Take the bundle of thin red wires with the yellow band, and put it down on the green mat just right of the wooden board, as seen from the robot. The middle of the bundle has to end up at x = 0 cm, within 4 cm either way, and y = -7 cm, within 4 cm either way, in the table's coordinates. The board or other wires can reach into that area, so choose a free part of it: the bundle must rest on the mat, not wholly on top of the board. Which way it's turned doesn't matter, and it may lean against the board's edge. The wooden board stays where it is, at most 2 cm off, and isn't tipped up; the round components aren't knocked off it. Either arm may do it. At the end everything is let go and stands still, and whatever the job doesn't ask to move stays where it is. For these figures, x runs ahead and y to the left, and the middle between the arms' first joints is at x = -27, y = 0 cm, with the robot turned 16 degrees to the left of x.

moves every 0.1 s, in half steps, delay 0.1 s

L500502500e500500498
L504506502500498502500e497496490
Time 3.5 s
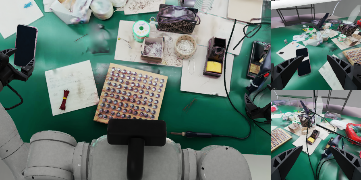C577 R604796319471556578593497537080e599730200 L403797352536557574590500456080e423787244

L509512505498496504500e494492480
L516520505497496506500e489488471
L522528502495496507500e485484463
L530538495491496507500e484480457
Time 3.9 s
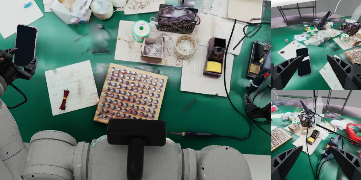C577 R604796319471556578593497537080e599730200 L405800354532559575591503459080e422785240

L535546489489496507500e481476451
L541552482488494505500e481470448
L545562470484494505500e481466446
L550570457482494506500e481464446
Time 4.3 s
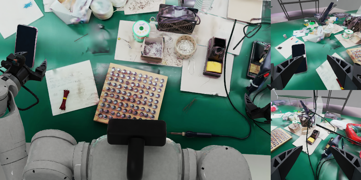C577 R604796319471556578593497537080e599730200 L411809352525565572593504464080e419780231

L551572447480494504500e481460448
L552574435476494504500e481458451
L550572427476496504500e482458455
L547566421476496504500e484458459
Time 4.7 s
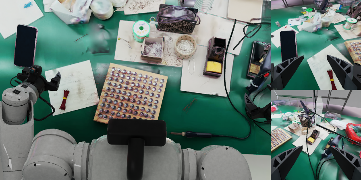C577 R604796319471556578593497537080e599730200 L420822342518575564595502470080e415773221

L541562418476496504500e487462465
L539550424478498502500e487466471
L530540433482498502500e490470477
L522528450486500503500e492476483
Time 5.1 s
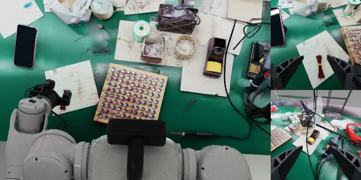C577 R604796319471556578593497537080e599730200 L428833327514584553596500473080e413766215

L515518466490500503500e495486490
L509506487e498494496
L504502496
hold
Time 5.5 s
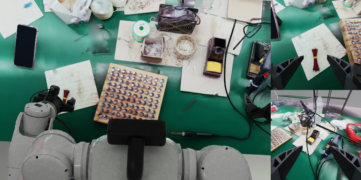C577 R604796319471556578593497537080e599730200 L430836322513587548596500473080e412764213

hold
hold
L502512496500500498466
L500524496500498498466
L497532494500496500478
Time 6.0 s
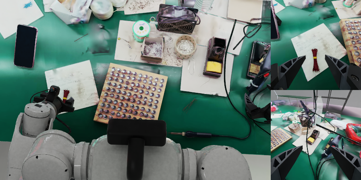C577 R604796319471556578593497537080e599730200 L430838322513587548596500473060e412764213

L498530496500496500495
L500530496500496498500
L498524498e494498505
L498520498e488496505
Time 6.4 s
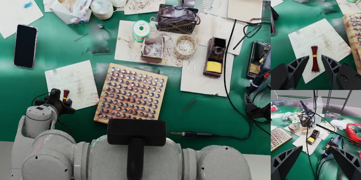C577 R604796319471556578593497537080e599730200 L430844321513586549597499476047e413765213

L500518498
L500516498500500502490
L500512502500498502490
L500506502500498500460
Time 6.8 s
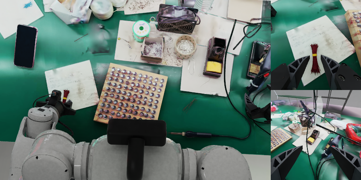C577 R604796319471556578593497537080e599730200 L430847321512586549597500476041e412764214

L500502502500500500462e492498505
L498500502500500500476e490496503
L498500500500500500488
L500502498500500500488
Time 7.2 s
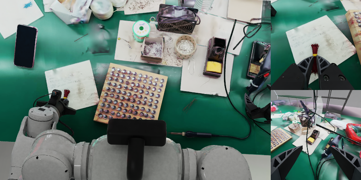C577 R604796319471556578593497537080e599730200 L430847321512586549597500476013e412764214

L500502500500500500488
L498484500
L500464500
L517446508
L535440513
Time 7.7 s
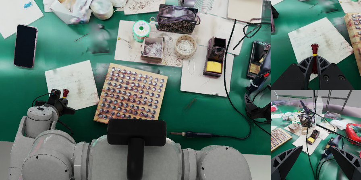C577 R604796319471556578593497537080e599730200 L430843321512587548597500477013e412764214

L550440522
L560444525e506522518
L567450526e475514536
L565452526
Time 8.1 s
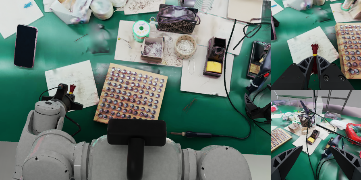C577 R604796319471556578593497537080e599730200 L439833323511587548598500478013e413766215

L540470516
L515486509
L502498502e491496507
hold
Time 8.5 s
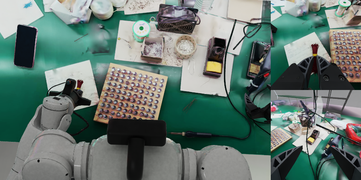C577 R604796319471556578593497537080e599730200 L446828326512587549597500477013e407767221

hold
hold
hold
L506500503e500502504
L521502506500500496490e503510510
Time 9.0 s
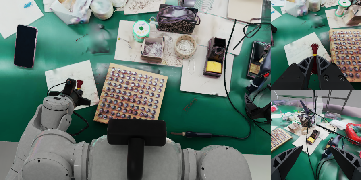C577 R604796319471556578593497537080e599730200 L446828326512586549597500477013e407767222

L541506512501500490490e507518515
L564510516501502484490e512528525
L584508520500502482490e517536535
L603504527500504480490e522544544
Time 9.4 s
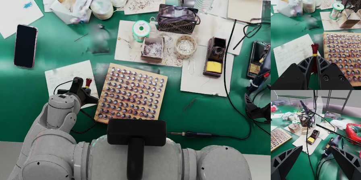C577 R604796319471556578593497537080e599730200 L456829328519585549597492476013e408771226

L623500527500508476490e525548556
L635496526500510476490e528548564
L647492521500512478490e531546573
L656484514500516480490e534544581
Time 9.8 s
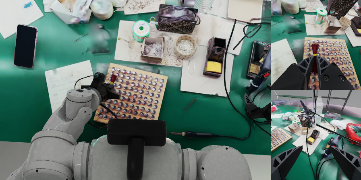C577 R604796319471556578593497537080e599730200 L481830332535581546593477471013e414780237

L659480503501520484490e534538589
L656478496501524488490e535532597
L647480482501528492490e537524599
L634482476502528498490e537514601
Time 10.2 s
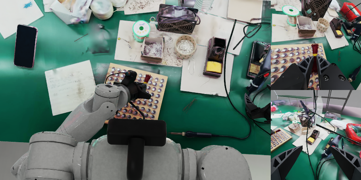C577 R604796319471556578593497537080e599730200 L512827331550577539584467458013e420787254

L617490467502528504490e535506601
L597496463505528510490e533498599
L575506463507528513490e531490594
L557514467509526515490e528484588
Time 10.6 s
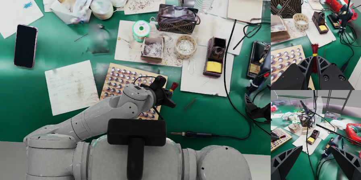C577 R604796319471556578593497537080e599730200 L535826323554579529575470442013e427788273

L538520472510522519490e527480580
L520522480510520521490e525478570
L511522489510516519490e521478558
L501522494509512515490e514480547
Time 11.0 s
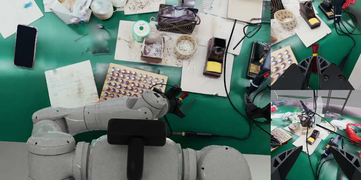C577 R604796319471556578593497537080e599730200 L542830317548584526568483429013e432784287

L498516496507508511490e509484533
L496510500505504508490e506490520
L498504502e505496508
L498502502
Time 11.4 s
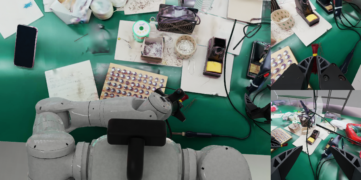C577 R604796319471556578593497537080e599730200 L542833316543586527565491425013e434782294

hold
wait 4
L498512500
L498524500
L498532500
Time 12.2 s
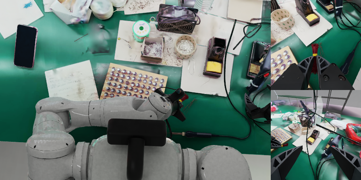C577 R604796319471556578593497537080e599730200 L542834316543586528566491425013e434781294

L496534500e499490516
L496534498e500488518
L494532503
L496532502500500504490
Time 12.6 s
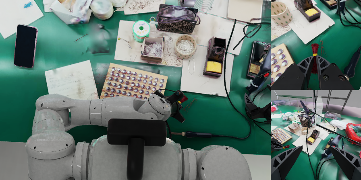C577 R604796319471556578593497537080e599730200 L542841316543586527566491425013e434780296

L496524500
L502518498
L502518498
L500514496
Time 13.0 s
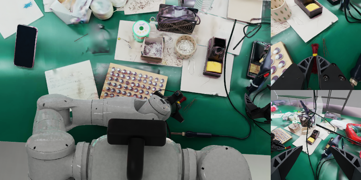C577 R604796319471556578593497537080e599730200 L541845317542587528566492425013e435780296

L500508496
L502504496498502498528
L500504496500502498528
L498502500500500500522
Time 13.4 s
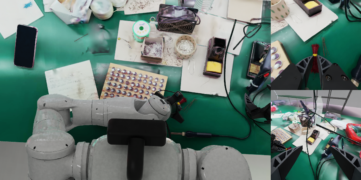C577 R604796319471556578593497537080e599730200 L542846316543586527565491425027e435780296

L498502498500500502505
hold
hold
hold
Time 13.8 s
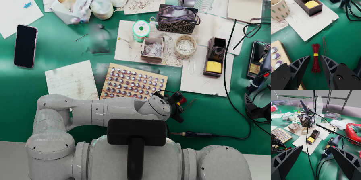C577 R604796319471556578593497537080e599730200 L541847316542587527566492425040e435780296

L500482500
L500464500
L502434502500500498517
L500416504500500498517
L503416506502498498526
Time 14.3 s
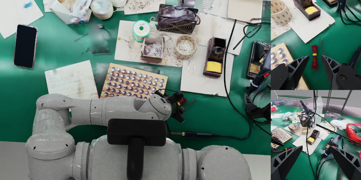C577 R604796319471556578593497537080e599730200 L541838315542587526565491425051e435780297

L502430504502498500518e505480530
L504460502500500498510e503482528
L503482508
hold
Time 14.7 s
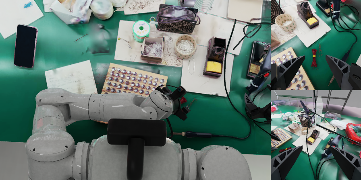C577 R604796319471556578593497537080e599730200 L541827316542587527566491425072e435778300

hold
hold
hold
hold
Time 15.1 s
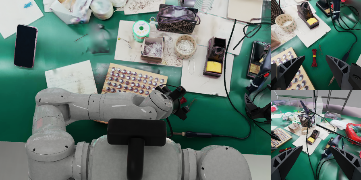C577 R604796319471556578593497537080e599730200 L541827316542587527566491425072e435778300

hold
hold
hold
hold
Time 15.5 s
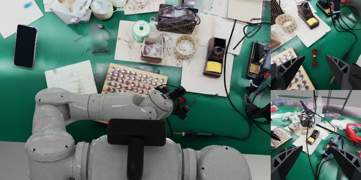C577 R604796319471556578593497537080e599730200 L541827316542586527566491425072e435777300

hold
hold
hold
hold
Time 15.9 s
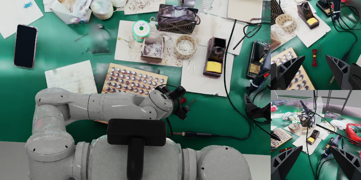C577 R604796319471556578593497537080e599730200 L541827316542586527566491425072e435777300

done
